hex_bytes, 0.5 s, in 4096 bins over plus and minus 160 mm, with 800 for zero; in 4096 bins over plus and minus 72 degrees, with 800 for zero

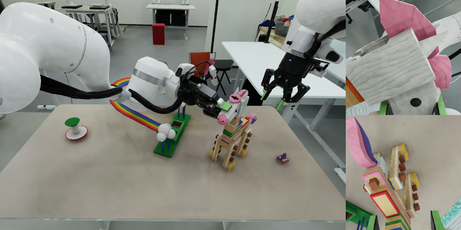R 336 339 508, -23 97 -11, 47 1 -88, 58. L 162 316 422, 70 -1 -71, -30 -91 -29, 43. Camera 584, 1 61 79, 100 -2 0

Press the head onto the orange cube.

8008008008008008004937D379D7FD800800800F8C
